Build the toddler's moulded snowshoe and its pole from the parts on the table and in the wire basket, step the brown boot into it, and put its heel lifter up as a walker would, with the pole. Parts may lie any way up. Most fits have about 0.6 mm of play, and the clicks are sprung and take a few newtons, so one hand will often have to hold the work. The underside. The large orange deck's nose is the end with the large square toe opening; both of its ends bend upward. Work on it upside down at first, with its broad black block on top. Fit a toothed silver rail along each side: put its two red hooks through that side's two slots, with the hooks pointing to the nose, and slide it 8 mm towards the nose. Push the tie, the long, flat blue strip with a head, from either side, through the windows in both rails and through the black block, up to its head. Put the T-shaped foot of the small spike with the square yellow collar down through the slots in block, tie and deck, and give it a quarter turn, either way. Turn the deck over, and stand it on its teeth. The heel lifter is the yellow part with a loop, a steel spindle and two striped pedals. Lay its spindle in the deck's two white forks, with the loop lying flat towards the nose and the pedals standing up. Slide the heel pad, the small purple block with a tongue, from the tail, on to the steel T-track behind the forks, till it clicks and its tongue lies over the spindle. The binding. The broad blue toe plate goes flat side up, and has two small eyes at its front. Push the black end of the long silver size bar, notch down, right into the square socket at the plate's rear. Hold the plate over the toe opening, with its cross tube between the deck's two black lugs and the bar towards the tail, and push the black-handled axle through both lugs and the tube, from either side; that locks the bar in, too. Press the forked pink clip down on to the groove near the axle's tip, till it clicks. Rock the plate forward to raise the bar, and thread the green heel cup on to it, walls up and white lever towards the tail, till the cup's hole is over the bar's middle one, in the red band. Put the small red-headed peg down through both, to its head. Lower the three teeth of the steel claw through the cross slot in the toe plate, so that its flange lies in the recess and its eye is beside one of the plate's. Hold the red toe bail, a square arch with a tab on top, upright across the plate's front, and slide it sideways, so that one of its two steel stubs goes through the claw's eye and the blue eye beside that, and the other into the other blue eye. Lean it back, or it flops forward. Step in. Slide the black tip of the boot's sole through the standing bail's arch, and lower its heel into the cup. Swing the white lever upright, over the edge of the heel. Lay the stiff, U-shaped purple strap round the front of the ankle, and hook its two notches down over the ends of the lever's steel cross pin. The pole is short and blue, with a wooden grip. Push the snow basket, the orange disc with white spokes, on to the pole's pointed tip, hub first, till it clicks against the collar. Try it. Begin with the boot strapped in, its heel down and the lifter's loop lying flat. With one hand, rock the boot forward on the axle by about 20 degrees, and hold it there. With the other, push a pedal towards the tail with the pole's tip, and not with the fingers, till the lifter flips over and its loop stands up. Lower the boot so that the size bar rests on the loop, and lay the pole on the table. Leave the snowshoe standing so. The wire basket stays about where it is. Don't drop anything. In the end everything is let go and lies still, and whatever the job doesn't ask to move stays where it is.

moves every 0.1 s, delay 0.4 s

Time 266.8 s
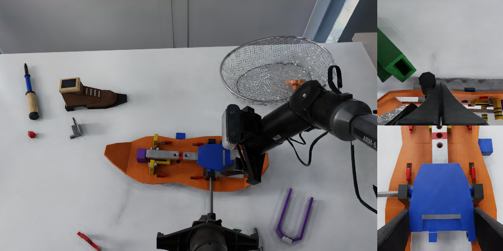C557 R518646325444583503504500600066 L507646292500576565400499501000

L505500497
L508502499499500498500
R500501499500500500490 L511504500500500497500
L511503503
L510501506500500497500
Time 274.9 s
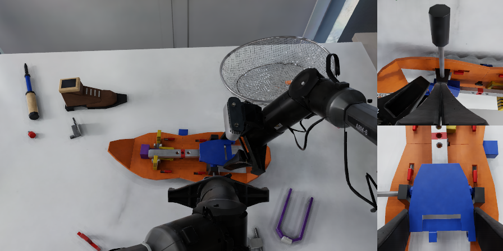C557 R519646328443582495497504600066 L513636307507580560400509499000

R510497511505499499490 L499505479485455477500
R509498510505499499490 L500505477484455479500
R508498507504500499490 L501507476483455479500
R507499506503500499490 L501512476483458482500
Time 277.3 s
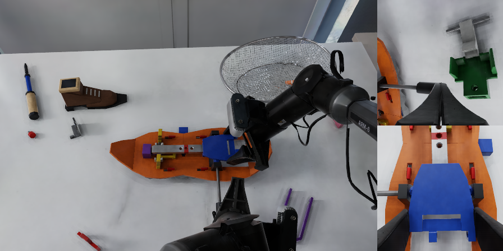C557 R521646331443582497496501600066 L518642289508592539486540409000

R500500500500501500490 L495501503501498499500
L493501504502498499500
L492500505503497499500
R500500499500502501490 L494497506503497498500
L497495506503498497500
L501497505503499497500
L504500503502500497500
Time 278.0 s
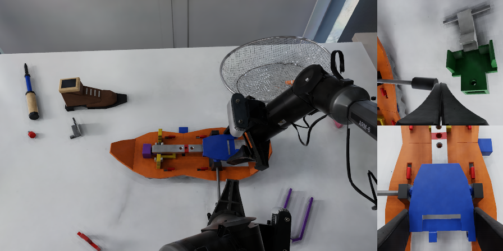C557 R521646331443582498496500600066 L515644289504592540487540409000

L505502502501500497500
L505505501501501497500
L505506501500501497500
L505507501
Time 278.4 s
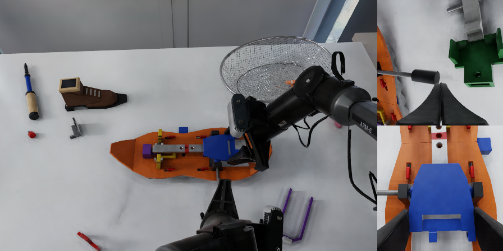C557 R521646331444583499498500600066 L513644290502591542489542410000

L505508501
L504509501
L504506501
L504505501
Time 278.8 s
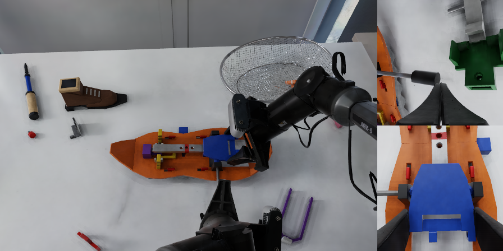C557 R521646331443582499498500600066 L513645290503590543489543410000

L504504502
R499500499 L504502505
R498501497499499500490 L503500507
R498501497 L503499508501501498500
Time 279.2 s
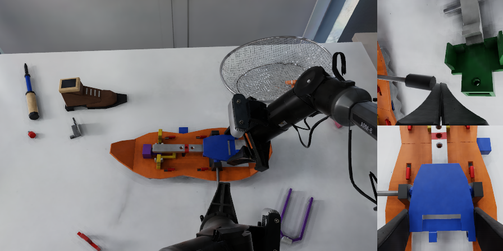C557 R521646331443582499498500600066 L513648290503590543489543410000

R498501496 L504497509
R497502495499498500490 L506496509502501498500
R497503494 L506495511503501497500
R497503493498497500490 L506494513504501497500
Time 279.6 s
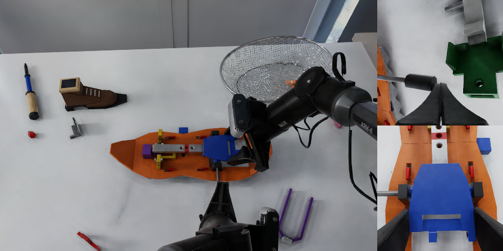C557 R521646331443582499498500600066 L512648291503590543490543410000

R497503493498497500490 L506494513503501497500
R497503493497498500490 L505494513502500497500
R497502493497498500490 L505494513502500497500
R497503493497498500490 L505494515503501497500
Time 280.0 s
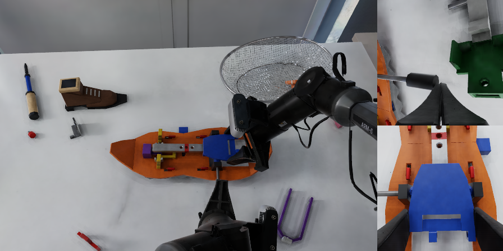C557 R521646331443582499498499600066 L512649292502590543489543410000

R497503493497498500490 L506495515504501497500
R498502493497498500490 L506495516503501497500
R498502494497498500490 L506494516502501497500
R499502494 L506494517503501496500
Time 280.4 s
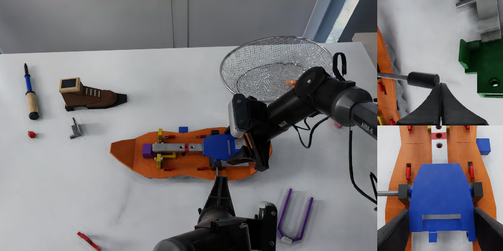C557 R521646331443582500498499600066 L512648294503590544490544411000

R499502495 L505495517504501496500
R499501495 L505495516504500496500
R499501497 L505496515503500497500
L506496509501500497500
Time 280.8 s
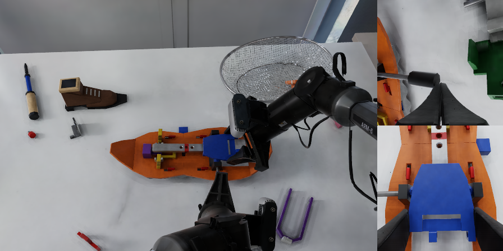C557 R521646331443582499498499600066 L512648296503589546489546412000

R501500504 L507496506501501497500
R501500504 L507496504501501497500
R501500504 L507497503
R501500504 L507497503
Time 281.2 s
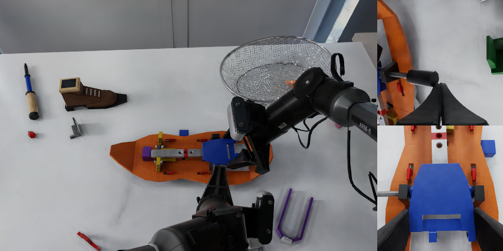C557 R521646329443582495495503600066 L512647300503588548490548413000

R501500504 L507497503
R501500504 L506497502
R501500503 L504498502
R501500502 L502499501
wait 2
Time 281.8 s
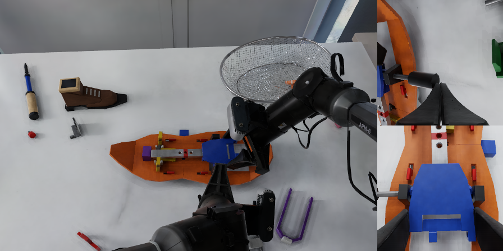C557 R521646329443582495495503600066 L512647301504587548490549413000

hold
hold
R500499500501502500490 L500500499503505499500
R501497501502503500490 L501501497507510498500
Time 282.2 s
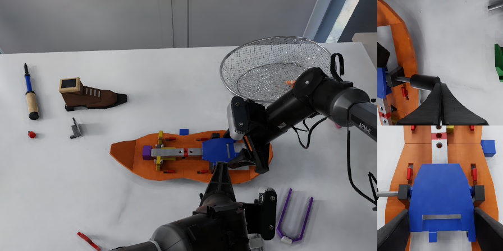C557 R521646329443582496496502600066 L513647301506587549491549413000

R502497500502504500490 L500502496509514498500
R502497499502504500490 L501500496511515497500
R501498499501503500490 L502498496508511498500
R500498500 L502497497504506498500
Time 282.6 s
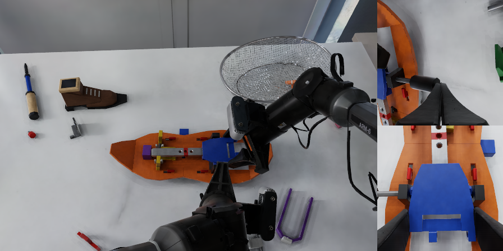C557 R521646330443582497496502600066 L513647301507586550488551414000

L502496497
L501496497
L499497497
L499497498
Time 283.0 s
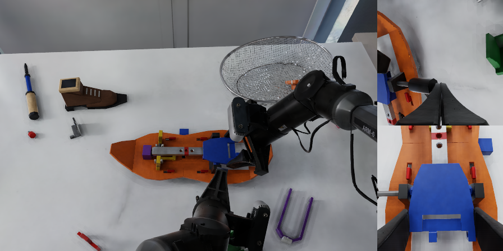C557 R521646329443582500499500600066 L513648302515581557478559422000

L499498498
L500499498
hold
hold
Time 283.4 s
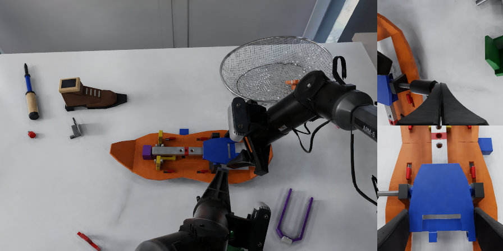C557 R521646329444583500500500600066 L513648301517581557477559423000

hold
hold
hold
R501499500 L500500501499499501500
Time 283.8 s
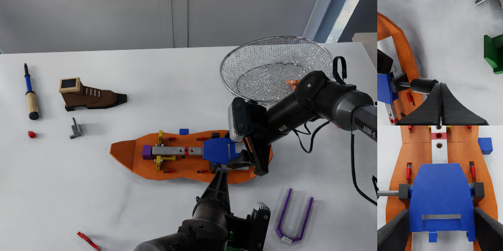C557 R521646329444583500500500600066 L513647301517581557478559423000

R502498501 L500500503
R502498501 L500500505
R501499500 L500500508
L500500508
L498501509
L497502509
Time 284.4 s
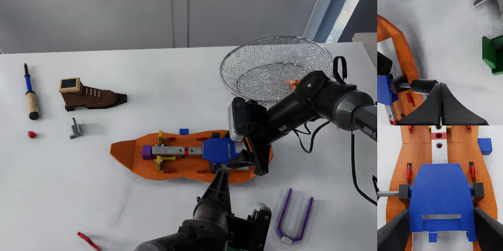C557 R521646329443582500500500600066 L514647301517581556477559423000

L497503510
L498503510
L497503511
L497503512
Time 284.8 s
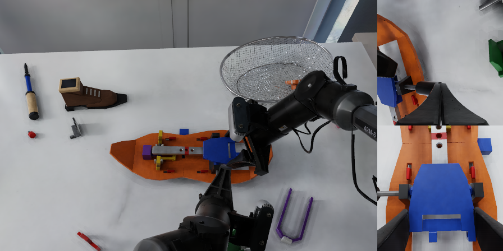C557 R521646329443582500500500600066 L514646302518581556477559423000

L497503513
L498503514
L497503515
L497503513
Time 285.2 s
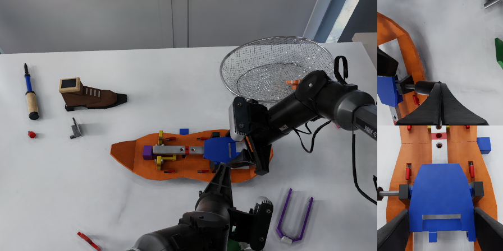C557 R522646330443582501500500600066 L514646303518581556477559423000

R498500497 L497502514
R497500496 L497502516
R497500495 L496502516
R497501496499498500490 L497502513
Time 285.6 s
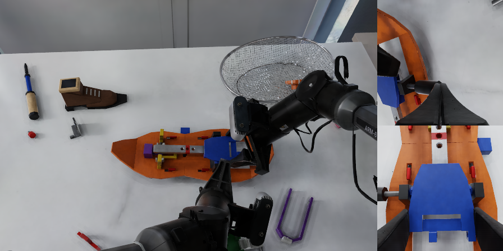C557 R522646330444583501501499600066 L514646305518581556476558422000

R498502497 L498502511
R498501497 L498502509500499500500
R497501497 L498501508
R497501497 L499501507
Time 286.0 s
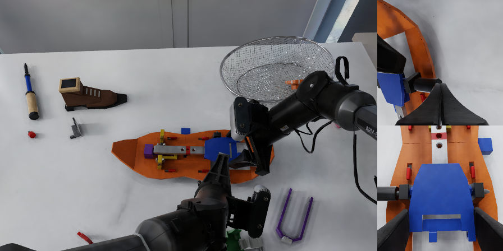C557 R522646329444583500501500600066 L514646308517581556477559422000

R498501497 L499502506
R498501497 L499502506
R498501497 L499502506
R498501497 L499501506
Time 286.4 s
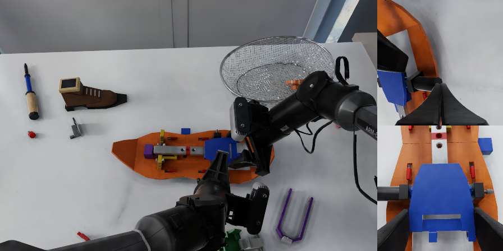C557 R522646329444583500501500600066 L513646309517581556477558422000

R498501497 L499501505
R498501496 L499501504
R500500500500500500490 L500500500
hold
hold
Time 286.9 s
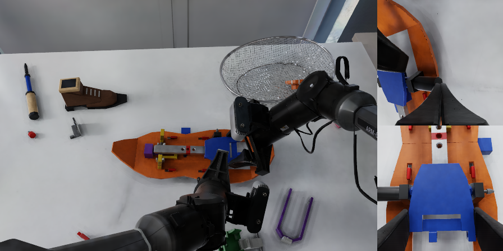C557 R522646330444583501501500600066 L514646310517581556477559422000

hold
L499487491
L497474482
L491458475498497499500
R501500503 L484447471496494498500
R502500505 L459467478486481494500
R502500505 L435489487478469491500
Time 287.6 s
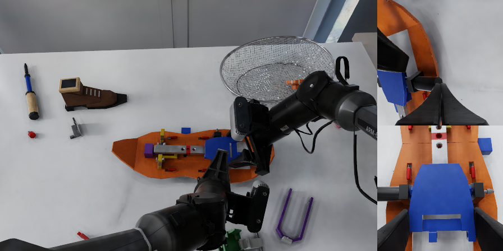C557 R522646329444583501501500600066 L514645309517581556478559422000

R499501503 L423507490473461487500
R496503502502500500490 L422512489472458485500
R493503498501499500490 L433510483473458482500
R489503494501498500490 L442507480474457480500
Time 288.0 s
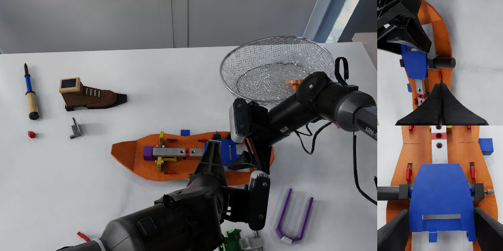C557 R522646328443582499500501600066 L508630304517583553491555417000

R487503490501497500490 L450504477476457478500
R486503488500497500490 L456502475477457477500
R486503487500496500490 L462499476479457475500
R487503486500496500490 L467497477480457474500
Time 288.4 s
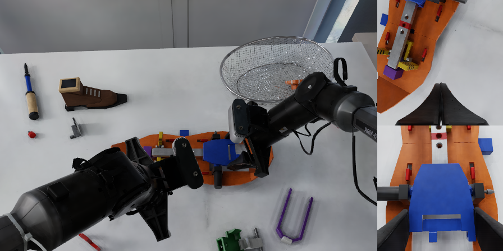C557 R521646328443583500500500600066 L483633302512593535541528413000

R488503487500496500490 L473494480482457473500
R489503487500497500490 L476492482484458472500
R491503490 L479490485486458471500
R493503492500498500490 L480489488488458471500
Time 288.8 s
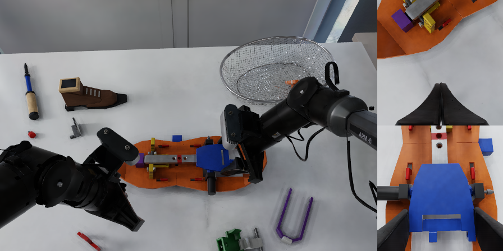C557 R517646325443582498496500600066 L468633297523594524582495442000

R496503495 L481487492490457470500
R498503497 L480486495492457470500
R499503498 L480485497494459471500
R499503498 L480485499496461472500
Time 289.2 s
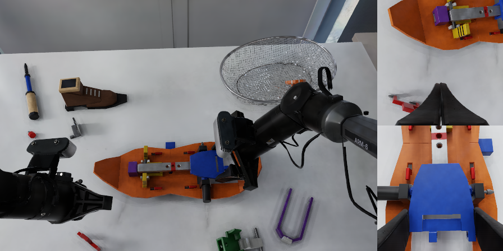C557 R514646321443582497493500600066 L459630293539588528592462491000

R499503498 L483488500498469476500
R499503498 L486490500499475481500
R499503498 L494494498499486488500
R500502499 L500497497499494494500
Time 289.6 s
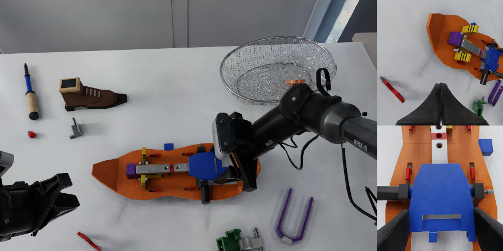C557 R514646320443582496493499600066 L452626293547578542573439531000

R500502499 L504500496499499497500
R500502499 L505500495
R500502499 L505500495
R500502499 L505500495
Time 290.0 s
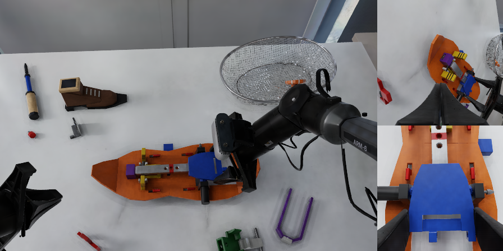C557 R513646320443582497493499600066 L445622295545568558544427551000

L505501495
L504501496
L503500498
L502499499
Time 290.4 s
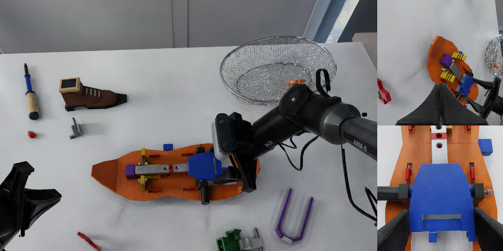C557 R513646320443582497493499600066 L445622295545568558543426552000

L502499499
L502499499
hold
hold
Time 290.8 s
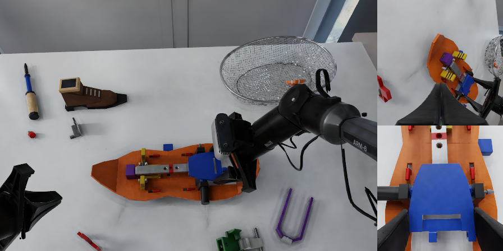C557 R513646320443582497493499600066 L445622294546567558542426552000

hold
R502501502
R503500504
R502500504500500500519
R502500503500500500519
R510489504500500500516
R520476506
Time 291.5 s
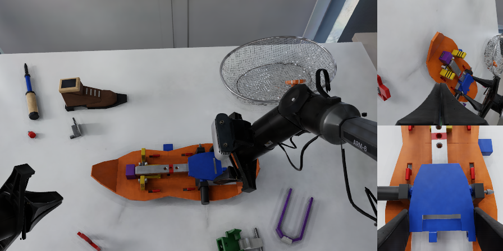C557 R513646320443582497493499600066 L446622294546567558542426552000

R539464510500505498488
R554455515501510495488
R573476526502522487475
R586500535502532480481
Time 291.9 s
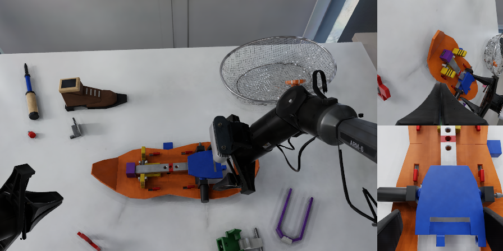C557 R512647319443582495491500600083 L446622294546567558542426552000

R596517539504540476472
R601522539506543475480
R604517537510543477484
R605511536514543478493
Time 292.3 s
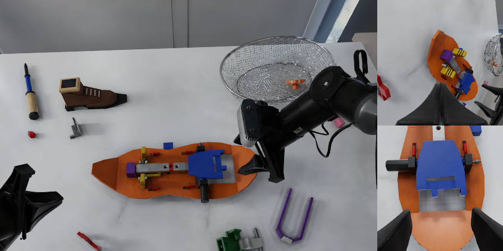C557 R528638322449586499500501600059 L446622294546567558542426552000

R606503535519542481500
R607497534524541483500
R606488534531540488500
R605480534538538493500
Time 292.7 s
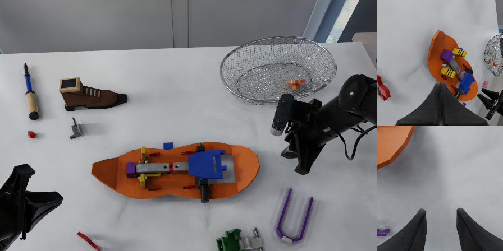C557 R557647333478596519540491591031 L446622294546567558542426552000

R583474530543532503500
R552476522532518507500
R536476519533512514500
R514479509530506528500
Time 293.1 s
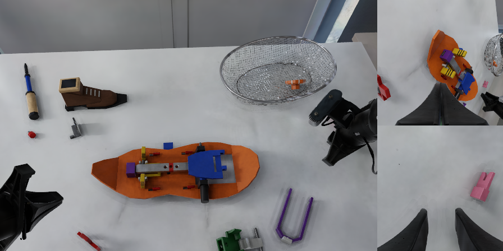C557 R588650342508590544569463562029 L446622294546567558542426552000

R496483501531501541500
R477491492522496547500
R465497487515493546500
R473508499508494531500
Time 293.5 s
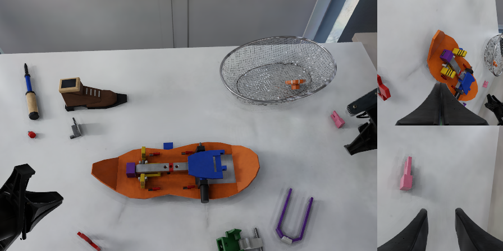C557 R604646349515571569583453530029 L446622294546567558542426552000

R485517511505497517500
R498512514504500507500
R506500512504502503500
R508490510505502501500
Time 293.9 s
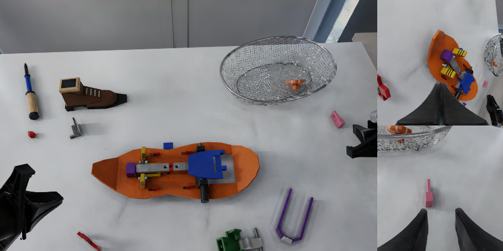C557 R597645346483555582596491526029 L446622294546567558542426552000

R509487509505502501500
R509487508505501501500
R509488507505501501500
R508490505504502501500
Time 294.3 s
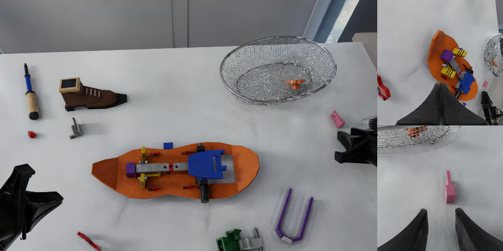C557 R592652347476554581596501528029 L446622294546567558542426552000

R506495502
R503498501
R502498501
hold
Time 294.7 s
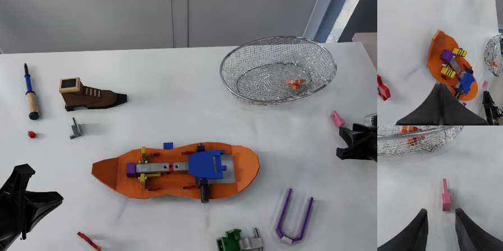C557 R593650348476551582596500528029 L446622294546567558542426552000

hold
hold
R500506506500499499500
R499511510500498499500
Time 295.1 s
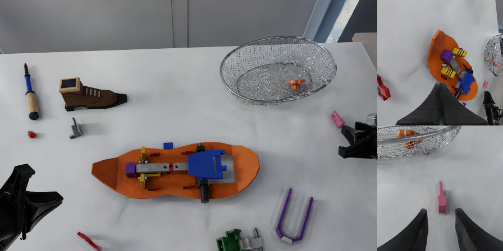C557 R594649349477550583596500527029 L446622294546567558542426552000

R498514511500497498500
R495514511499497499500
R494511510
R494508509
R494508508
R495509507
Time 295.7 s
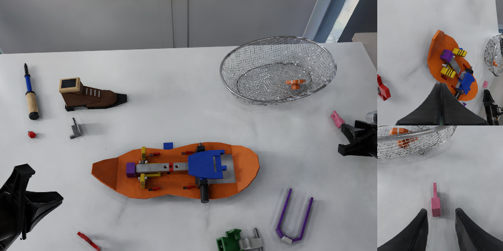C557 R595652352477550583596499527029 L446622294546567558542426552000

R496508506
R496508504
R497507504
R497507502498500499471
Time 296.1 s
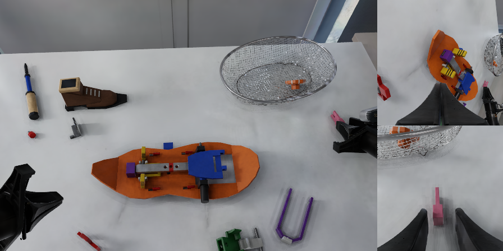C557 R594653355475549583596499529029 L446622294546567558542426552000

R498506500498500499471
R498506499498500499485
R498506499498500499490
R498505499498500499490
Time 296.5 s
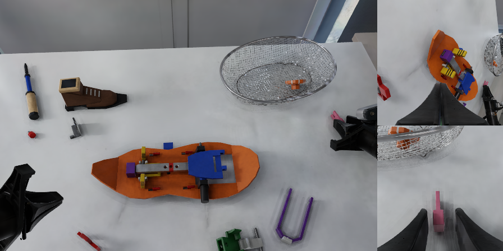C557 R593654357475549583596499530022 L446622294546567558542426552000

R499505499498500499490
R499505498
R500505498
R500504498
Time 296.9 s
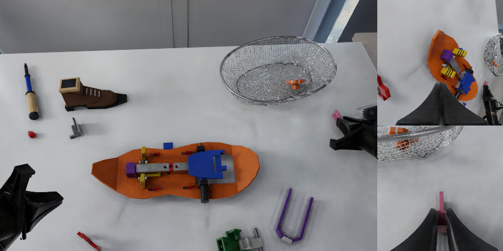C557 R593654357475549584596499529010 L446622294546567558542426552000

R500504498
R499504498
R500504498
R500504498
R500503498
R500503498
R499503499
R499502499
